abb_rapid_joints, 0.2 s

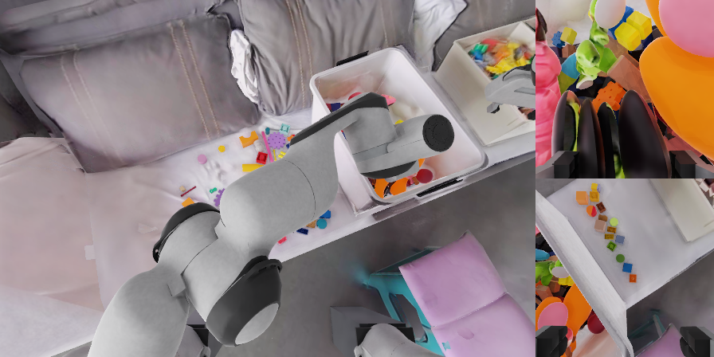R joints -9 10 -15 -102 3 113 33, 569 -540 366, 4 -1 -100, -22 -98 0, 78. L joints -32 53 -27 -66 46 124 44, 563 -276 194, 37 0 -93, -87 -36 -35, 61. Camera 223 41 849, 35 0 -94, 0 -100 0
T_ROB_R: MoveAbsJ [-8.7,9.6,-15.0,-101.8,3.0,113.2,33.0], vmax, fine, tool0;
T_ROB_R: g_MoveTo 78.0;
T_ROB_L: MoveAbsJ [-32.0,53.0,-26.6,-66.2,45.5,123.9,44.4], vmax, fine, tool0;
T_ROB_L: g_MoveTo 60.9;

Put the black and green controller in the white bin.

T_ROB_L: MoveAbsJ [-32.0,53.0,-26.6,-66.2,45.5,123.8,44.5], vmax, fine, tool0;
T_ROB_L: g_MoveTo 60.5;
